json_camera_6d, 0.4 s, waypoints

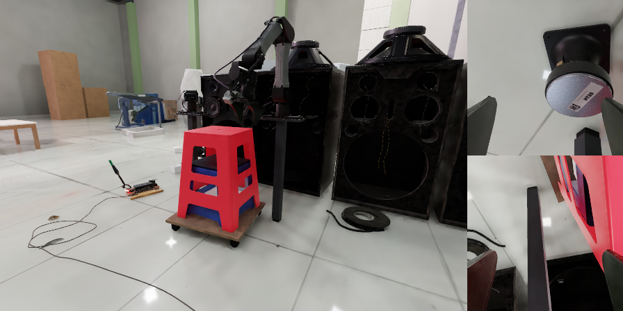R 61 -155 1033, -18 97 19, -72 -26 64, 87. L -306 67 1938, -10 93 36, 98 16 -13, 87. Camera 684, 0 -97 -24
{"right": {"position": [0.061, -0.155, 1.033], "rotation": [-0.671, 0.021, -0.741, -0.720, -0.259, 0.644], "gripper": 0.087}, "left": {"position": [-0.306, 0.067, 1.938], "rotation": [0.174, -0.341, 0.924, 0.979, 0.159, -0.126], "gripper": 0.087}}

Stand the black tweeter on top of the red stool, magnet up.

{"right": {"position": [0.061, -0.155, 1.033], "rotation": [-0.672, 0.021, -0.740, -0.719, -0.259, 0.645], "gripper": 0.087}, "left": {"position": [-0.287, 0.099, 1.882], "rotation": [0.182, -0.223, 0.958, 0.983, 0.057, -0.174], "gripper": 0.087}}
